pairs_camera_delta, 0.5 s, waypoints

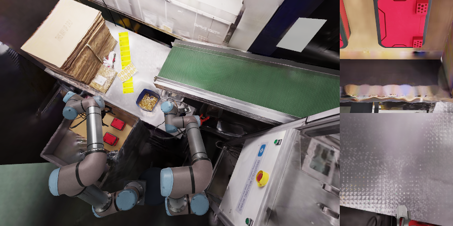R 121 53 1336, 47 30 83, 20 -95 23, 12. L -410 53 1214, 67 49 56, 46 -86 21, 87. Camera 2114, -1 -24 -97

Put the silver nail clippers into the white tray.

R: position x=-81 y=-47 z=-24 rotation rx=+1.7 ry=+12.4 rz=-31.4 grip=-12 | L: position x=+0 y=+0 z=+0 grip=+1
